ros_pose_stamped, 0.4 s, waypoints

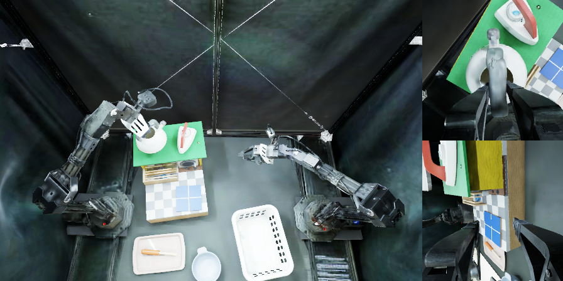R 209 -120 235, 19 85 -50, 5 -52 -85, 41. L 258 263 382, 25 -28 -93, -73 -68 1, 18. Camera -218 11 1244, 44 0 -90, 2 -100 0
right_pose: {position: {x: 0.2094, y: -0.1196, z: 0.2349}, orientation: {x: -0.865, y: 0.023, z: -0.096, w: 0.491}}
right_gripper: {position: 0.0412}
left_pose: {position: {x: 0.2581, y: 0.2631, z: 0.3817}, orientation: {x: 0.901, y: -0.390, z: 0.174, w: 0.080}}
left_gripper: {position: 0.0180}

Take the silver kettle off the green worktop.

right_pose: {position: {x: 0.2094, y: -0.1197, z: 0.2351}, orientation: {x: -0.866, y: 0.024, z: -0.095, w: 0.491}}
right_gripper: {position: 0.0402}
left_pose: {position: {x: 0.1289, y: 0.1714, z: 0.3538}, orientation: {x: 0.927, y: -0.324, z: 0.178, w: 0.062}}
left_gripper: {position: 0.0000}
